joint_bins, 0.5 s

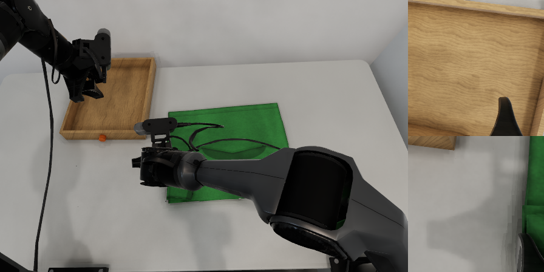R joints 67 132 -92 -32 44 82, 291 115 26, 44 8 -90, 8 -100 -5, 12. L joints 0 108 -92 -11 67 88, 420 262 166, 17 -14 -98, -98 -11 -15, 36. Camera 17 6 621, 49 2 -87, -3 -100 -4

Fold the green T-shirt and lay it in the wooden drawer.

128 128 128 128 128 128 0 128 128 128 128 128 128 89
